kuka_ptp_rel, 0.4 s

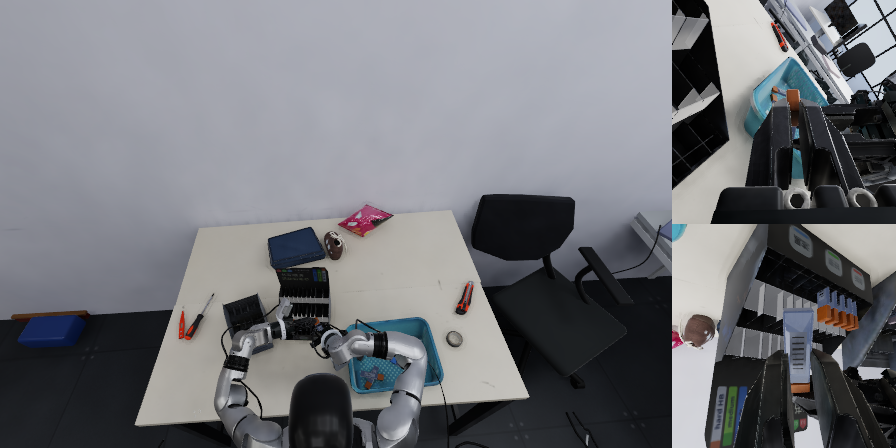R joints -86 -40 60 -21 -53 -33 72, 301 14 145, 62 31 -72, -50 87 -5, 15. L joints -54 49 -18 13 -85 58 -33, 329 38 163, 25 -95 -19, -61 -31 73, 5. Camera -92 -32 1077, 67 -2 -75, -7 -100 -3

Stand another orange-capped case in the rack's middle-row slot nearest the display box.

R: PTP_REL {A1 -0.32, A2 -1.17, A3 -0.96, A4 -1.14, A5 2.66, A6 0.34, A7 1.42}
R: GRIP(28.2)
L: PTP_REL {A1 0.33, A2 -0.12, A3 0.14, A4 -0.19, A5 -0.15, A6 -0.35, A7 0.25}
L: GRIP(0.0)
